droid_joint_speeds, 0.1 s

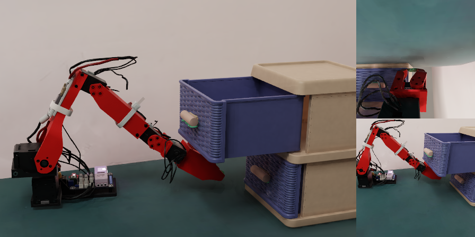R joints -95 28 17 -14 0, 222 28 25, 84 8 -54, -9 100 2, 17. Camera 69 -628 287, 15 95 -27, 99 -16 0

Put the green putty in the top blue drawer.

[-0.35, -0.63, 0.82, -0.30, -0.02, 1.00]
